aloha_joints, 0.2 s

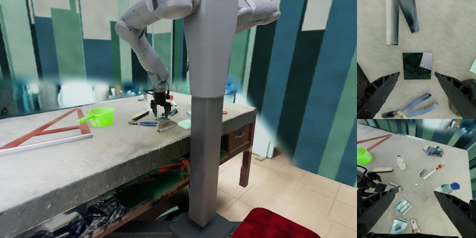R joints -42 12 19 -131 96 31 -18, 360 -299 276, 56 14 -82, 28 -96 2, 82. L joints 11 -89 45 -73 -79 43 -9, 340 -14 20, 0 0 -100, -100 -7 0, 83. Camera -546 720 384, 67 -67 -31, -71 -71 0
[0.189, -1.560, 0.791, -1.274, -1.375, 0.746, -0.161, 1.00, -0.736, 0.217, 0.331, -2.294, 1.676, 0.533, -0.309, 0.99]

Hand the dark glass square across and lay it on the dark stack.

[0.196, -1.563, 0.793, -1.266, -1.374, 0.743, -0.161, 1.00, -0.736, 0.217, 0.331, -2.294, 1.676, 0.533, -0.309, 0.99]
